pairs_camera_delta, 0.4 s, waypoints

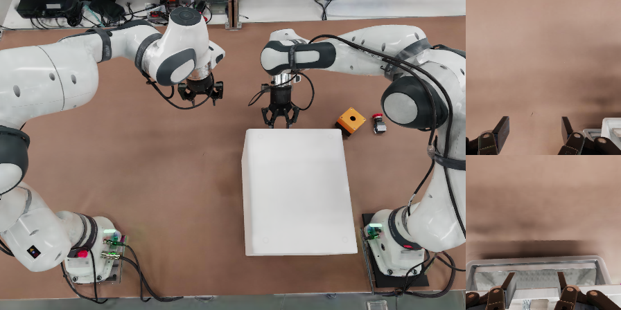R 180 -90 1048, 5 91 40, 100 -5 0, 50. L -97 -176 933, 1 36 93, 100 -4 0, 62. Camera 1038, -2 -36 -93

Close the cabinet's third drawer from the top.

R: position x=+0 y=+50 z=-25 rotation rx=-5.1 ry=+0.6 rz=+1.1 grip=+1 | L: position x=+0 y=+0 z=+0
